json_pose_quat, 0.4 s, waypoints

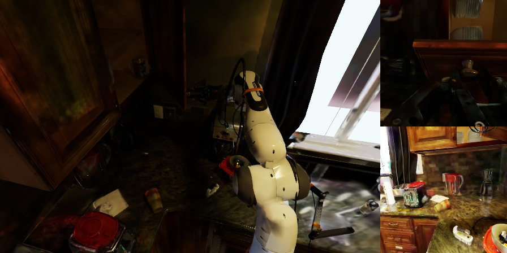R 724 -75 584, 58 80 -11, 7 9 99, 31. Camera -63 316 1062, 70 -35 -62, -45 -89 0
{"arm": {"position": [0.724, -0.075, 0.584], "rotation": [0.204, 0.232, 0.708, 0.635], "gripper": 0.031}}

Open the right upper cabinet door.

{"arm": {"position": [0.727, -0.082, 0.582], "rotation": [0.208, 0.231, 0.701, 0.642], "gripper": 0.000}}
